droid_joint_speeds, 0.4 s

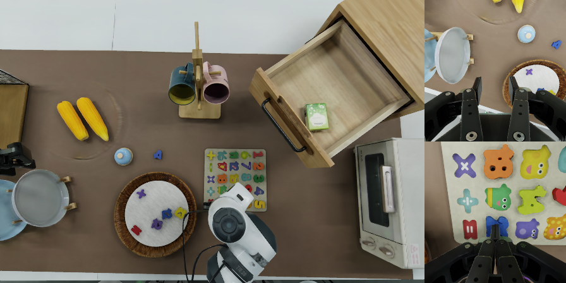R joints 14 7 26 -134 -3 140 44, 383 -48 23, 0 1 -100, 1 -100 -1, 0. L joints 0 -4 -2 -93 1 82 -20, 497 408 352, -10 1 -99, 35 -94 -4, 40. Camera 481 -15 859, 15 0 -99, 1 -100 0

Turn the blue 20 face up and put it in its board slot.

[0.00, -0.01, 0.01, -0.01, 0.00, 0.01, 0.01, 0.54, 0.00, 0.00, 0.00, 0.00, 0.00, 0.00, 0.00, 0.54]
